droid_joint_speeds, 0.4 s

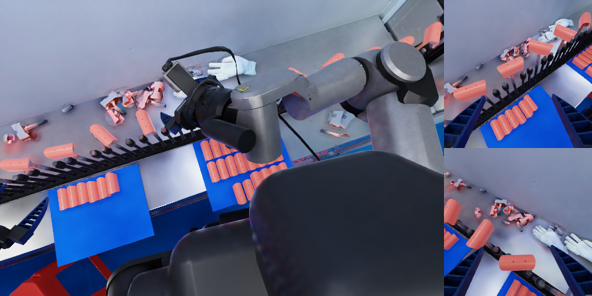R joints -88 -37 58 -123 -47 80 -24, 398 115 318, 59 48 -65, 63 -78 0, 101. L joints 46 58 67 -96 -55 -79 -25, 244 510 315, 71 -40 -57, -50 -87 -1, 102. Camera 124 66 843, 23 -6 -97, -23 -97 0

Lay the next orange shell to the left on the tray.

[0.20, 0.03, 0.15, 0.00, 0.27, -0.11, 0.00, 0.00, 0.00, 0.00, 0.00, 0.00, 0.00, 0.00, 0.00, 0.00]
